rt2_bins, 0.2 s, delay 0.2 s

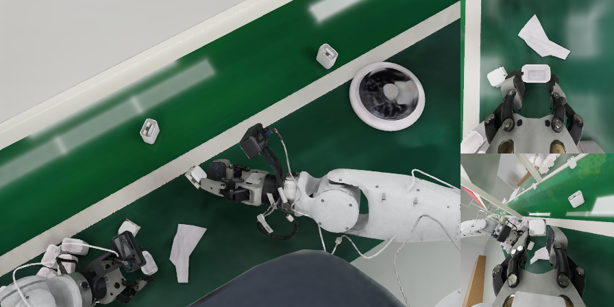R 409 -109 154, 69 70 -19, 43 -60 -67, 34. L 349 88 26, 0 -70 -71, -100 0 -1, 46. Camera 176 -19 1035, 27 -16 -95, -51 -86 0

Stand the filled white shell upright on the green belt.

0 128 130 129 145 143 126 213 140 123 138 127 98 129 190
